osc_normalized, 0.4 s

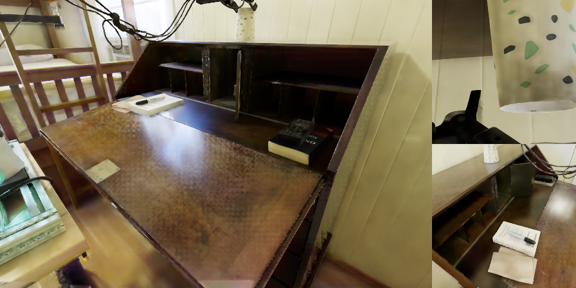R 840 -125 360, 79 -12 -60, 15 99 0, 84. Camera 65 -675 283, 65 60 -47, 67 -74 -1

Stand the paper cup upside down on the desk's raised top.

[-0.136, 0.021, 0.065, 0.000, 0.000, 0.000, -1.00]
